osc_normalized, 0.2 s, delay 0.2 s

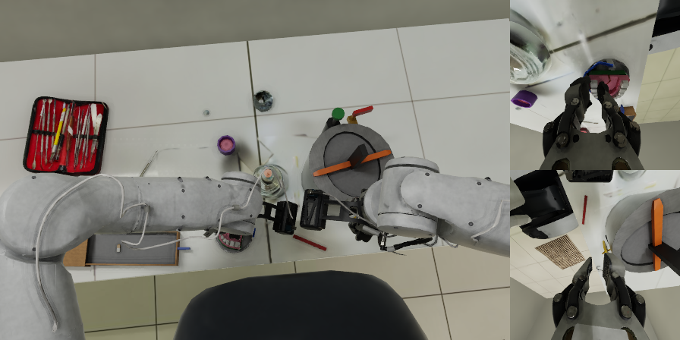R 281 -200 194, 3 9 -100, 96 -26 0, 20. L 319 29 42, 1 1 -100, -96 27 0, 11. Camera 188 6 993, 26 -3 -97, -10 -100 0

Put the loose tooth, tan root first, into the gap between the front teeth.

[0.000, 0.000, 0.000, 0.000, 0.000, 0.000, 0.67, 0.000, 0.000, 0.000, 0.000, 0.000, 0.000, 0.57]
